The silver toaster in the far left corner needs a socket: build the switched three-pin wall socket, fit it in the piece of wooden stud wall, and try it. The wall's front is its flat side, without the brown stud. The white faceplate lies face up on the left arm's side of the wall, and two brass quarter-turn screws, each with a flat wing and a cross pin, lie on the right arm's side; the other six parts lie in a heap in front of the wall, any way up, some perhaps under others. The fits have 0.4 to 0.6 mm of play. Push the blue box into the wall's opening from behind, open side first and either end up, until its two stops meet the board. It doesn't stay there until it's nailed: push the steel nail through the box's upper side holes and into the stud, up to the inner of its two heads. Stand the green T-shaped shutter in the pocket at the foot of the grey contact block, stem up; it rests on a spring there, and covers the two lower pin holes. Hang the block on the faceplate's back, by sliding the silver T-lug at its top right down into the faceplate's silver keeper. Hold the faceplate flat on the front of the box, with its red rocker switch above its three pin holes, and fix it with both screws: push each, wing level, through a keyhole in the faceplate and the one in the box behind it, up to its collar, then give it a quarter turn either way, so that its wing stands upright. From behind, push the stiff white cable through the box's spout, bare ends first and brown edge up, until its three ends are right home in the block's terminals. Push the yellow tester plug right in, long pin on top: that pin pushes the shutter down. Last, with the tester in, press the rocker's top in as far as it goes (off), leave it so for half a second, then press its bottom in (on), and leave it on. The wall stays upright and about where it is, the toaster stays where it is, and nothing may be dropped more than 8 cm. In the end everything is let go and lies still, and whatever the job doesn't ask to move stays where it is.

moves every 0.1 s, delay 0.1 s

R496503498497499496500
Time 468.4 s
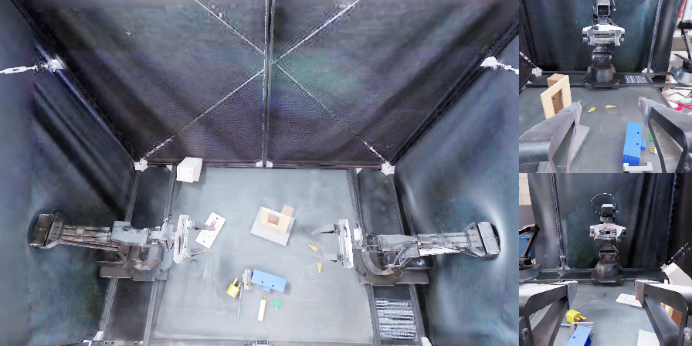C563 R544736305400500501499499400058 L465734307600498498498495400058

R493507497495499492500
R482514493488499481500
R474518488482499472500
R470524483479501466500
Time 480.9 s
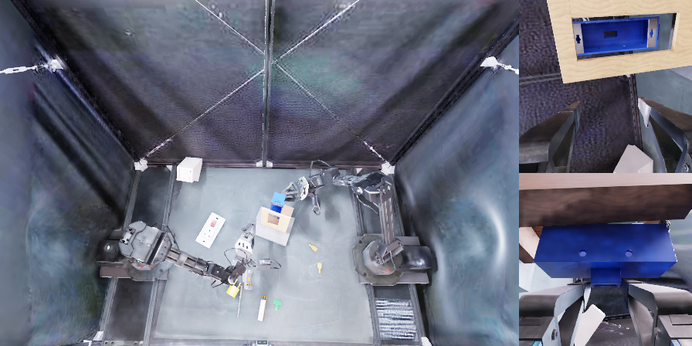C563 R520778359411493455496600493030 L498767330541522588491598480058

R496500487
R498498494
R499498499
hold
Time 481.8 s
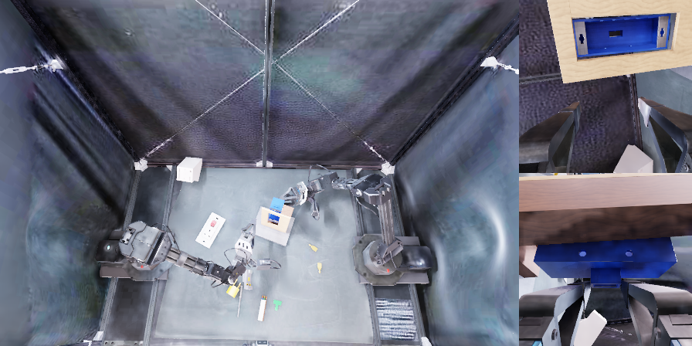C563 R519779355411493455496600493030 L498767330541522588491598480058

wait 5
R501500499
R500500497
R500499496501499500490
R499499494
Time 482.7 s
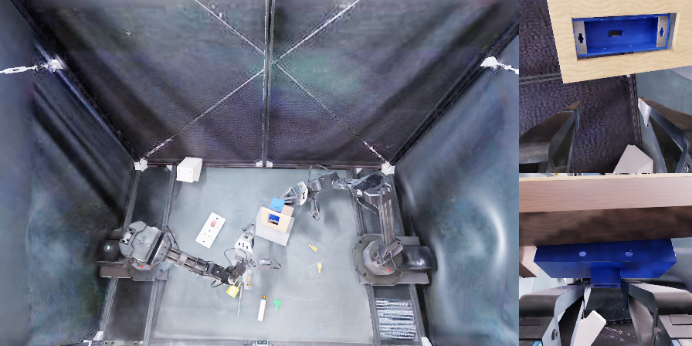C563 R519779354411493455496600494030 L498767330541522588491598480058

R498499493
R498500492
R498503492
R498505494
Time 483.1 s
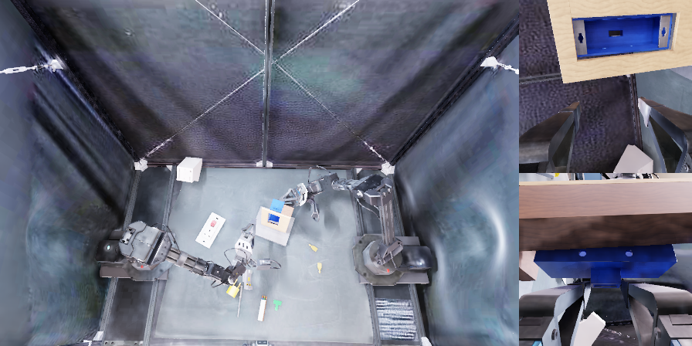C563 R519778353411493455496600494030 L498767330541522588491598480058

R498503494503500499490
R499501492505500498490
R499499492504502498490
R499499491503503498490
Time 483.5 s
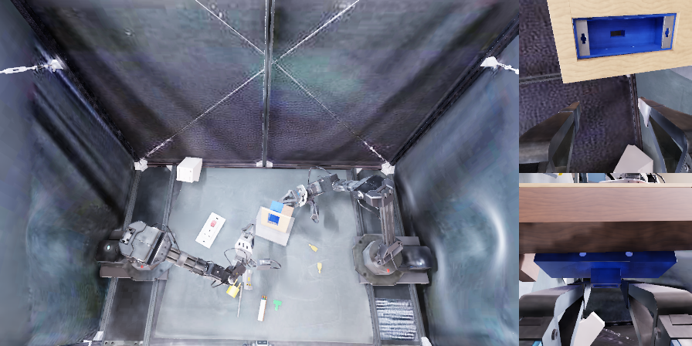C563 R519779351410496456496600498030 L498767330541522588491598480058

R499500492
R498500493500502500490
R499501495
R500501497
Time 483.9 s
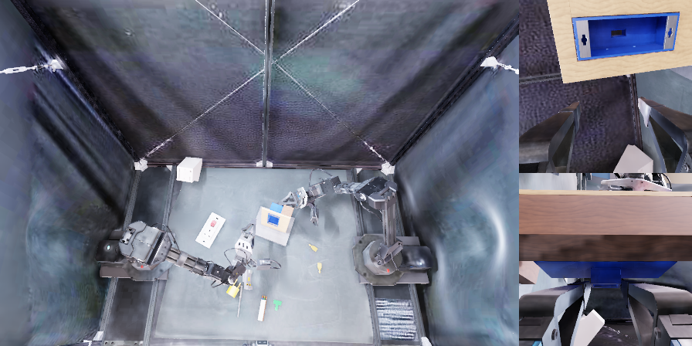C563 R518778350409498459497600500030 L498767330541522588491598480058

R499500497
R499500497
R499501496
R499500497
R500500497
R499500497
R499500497
R499501497
R499501497
R500501498
R499501497
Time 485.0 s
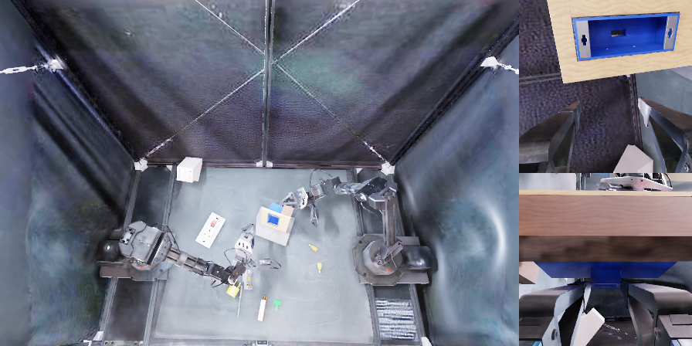C563 R518778350408497460497600500030 L498767330541522588491598480058

R500501498
hold
R500501498
R500501498 L499502493498502504473
L498506486497503508473
L495512467494507518484
L493518452492510525500
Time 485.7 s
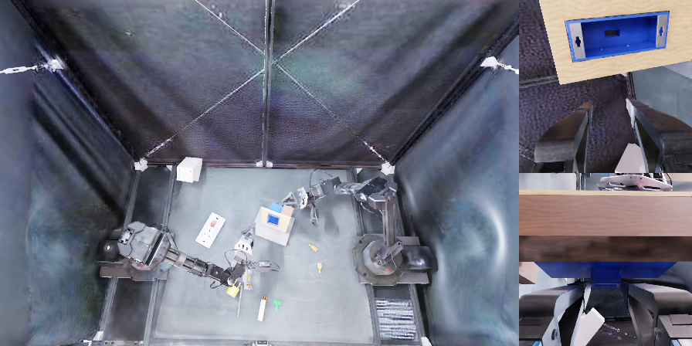C563 R518778350408497460497600500030 L497768328541525588487597479033

L491522434488515532500
L489526425485517536500
L487527421483520537500
L486528419483521537500
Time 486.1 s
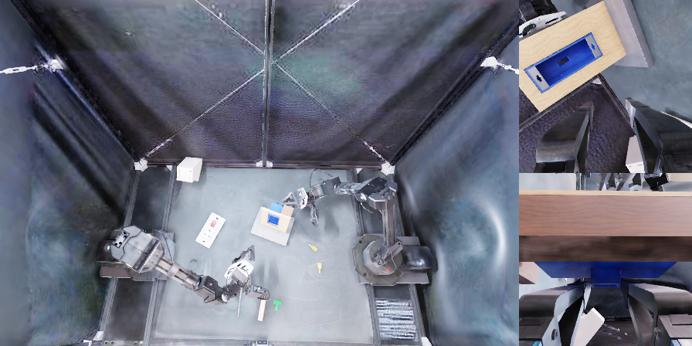C563 R518778350408497460497600500030 L493777305539554575441577475032

L484528419482522536500
L483530419482524536500
L482532419481525536500
L481533419481525536500
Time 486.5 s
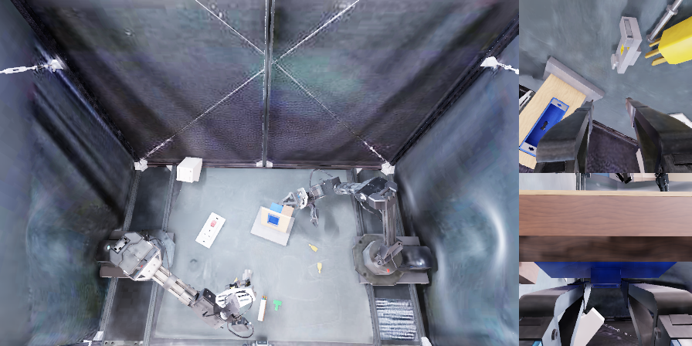C563 R518778350408497460497600500030 L487786278526582551408538486032

L484534431483522531500
L486535444485519525500
L493531469490510514500
L498526487494504506500
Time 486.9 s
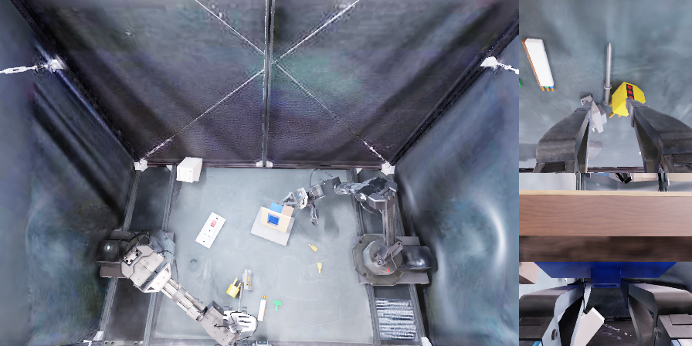C563 R518778350408497460497600500030 L482797257505595531400503508032

L501516495497501502500
L501510498
L499507499
L500506499
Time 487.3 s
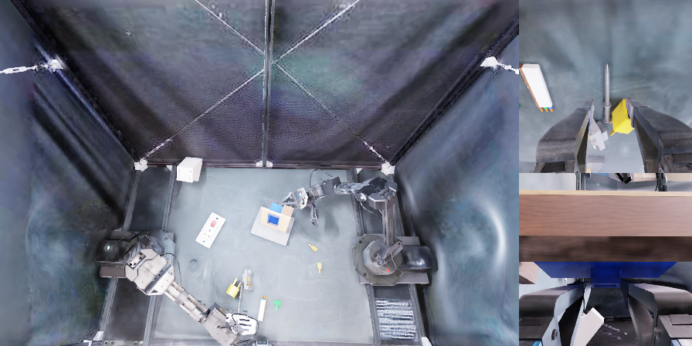C563 R518778350408497460497600500030 L481801254503596528400501509032

L500505499
L500505500
L500504500
L501502501
